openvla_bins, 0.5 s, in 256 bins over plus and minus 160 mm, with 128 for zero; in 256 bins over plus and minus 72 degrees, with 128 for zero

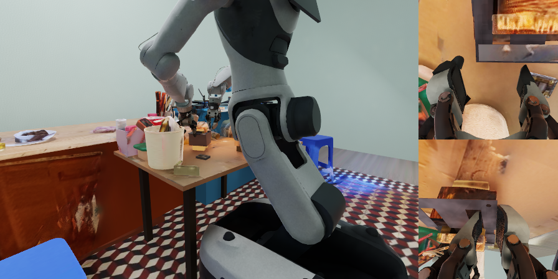R 14 -69 1318, -13 99 2, 95 13 -29, 16. L -110 -26 1193, 9 84 53, 96 7 -27, 60. Camera 352, 0 -97 -23

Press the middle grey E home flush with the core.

126 130 120 128 128 128 0 130 128 133 128 128 128 126
